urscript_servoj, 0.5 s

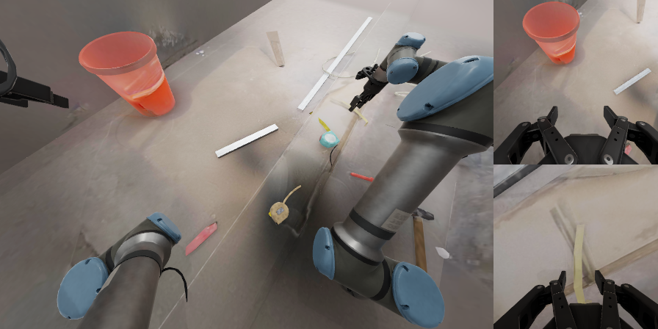R joints 65 -42 63 -109 -91 -51, 758 -595 29, 0 0 -100, 44 -90 0, 58. L joints -46 -54 -110 -85 73 42, 373 447 397, 47 0 -88, -1 -100 -1, 88. Camera 123 1 620, 43 1 -90, 1 -100 -1
servoj([1.1358, -0.7413, 1.0935, -1.8970, -1.5835, -0.8907]) # right
rq_move(86) # right
servoj([-0.7964, -0.9450, -1.9221, -1.4921, 1.2657, 0.7270]) # left
rq_move(0) # left

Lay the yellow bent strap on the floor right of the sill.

servoj([1.1355, -0.7309, 1.1007, -1.9114, -1.5806, -0.8909]) # right
rq_move(203) # right
